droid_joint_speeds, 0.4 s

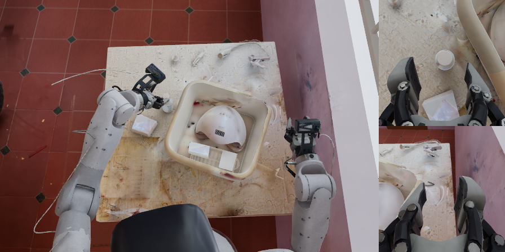R joints -103 -62 119 -127 -53 -5 47, 467 -407 220, 97 -1 -23, -1 -100 0, 41. L joints 44 -80 -62 -72 52 -22 -64, 615 55 149, 50 -52 -69, -72 -69 0, 65. Camera 76 -43 1206, 36 0 -93, -3 -100 -1

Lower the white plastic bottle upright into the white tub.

[0.00, 0.00, 0.00, 0.00, 0.00, 0.00, 0.00, 0.68, 0.02, -0.07, 0.08, 0.26, 0.13, -0.05, 0.26, 0.49]
